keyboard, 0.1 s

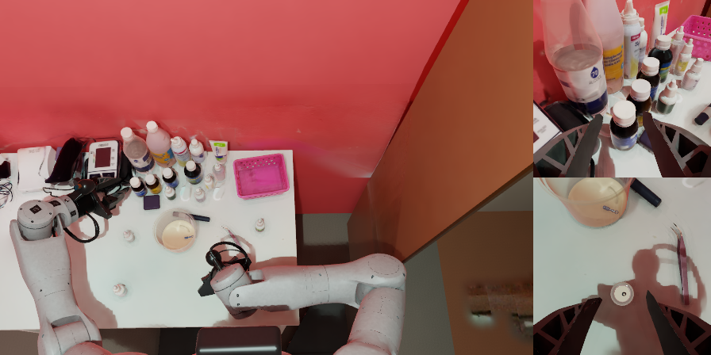R -122 1233 242, -25 90 36, 82 0 57, 48. L -402 1200 474, 59 53 61, 72 -1 -69, 43. Camera 1310, 1 92 38, 100 -1 0

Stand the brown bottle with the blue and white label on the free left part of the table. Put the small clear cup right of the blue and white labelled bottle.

R> x1 L> d1 f1 w1 x1
